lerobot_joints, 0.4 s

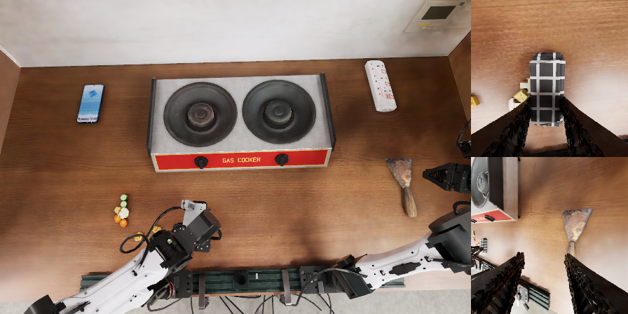R joints -62 116 101 -89 -34 -60, 245 -503 163, 40 43 -81, 1 -88 -47, 54. L joints -50 57 20 -35 -11 -41, 141 133 32, 33 -9 -94, -13 -99 5, 45. Camera 31 23 899, 36 -1 -93, -3 -100 -1
{"right_j1.pos": -61.9, "right_j2.pos": 116.0, "right_j3.pos": 101.4, "right_j4.pos": -89.0, "right_j5.pos": -34.0, "right_j6.pos": -60.1, "right_grip.pos": 57, "left_j1.pos": -50.1, "left_j2.pos": 57.4, "left_j3.pos": 20.0, "left_j4.pos": -35.5, "left_j5.pos": -11.3, "left_j6.pos": -41.5, "left_grip.pos": 48}

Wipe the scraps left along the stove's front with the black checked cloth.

{"right_j1.pos": -61.9, "right_j2.pos": 116.0, "right_j3.pos": 101.4, "right_j4.pos": -89.0, "right_j5.pos": -34.0, "right_j6.pos": -60.1, "right_grip.pos": 58, "left_j1.pos": -22.7, "left_j2.pos": 41.2, "left_j3.pos": 13.4, "left_j4.pos": -41.8, "left_j5.pos": -6.3, "left_j6.pos": -16.6, "left_grip.pos": 0}
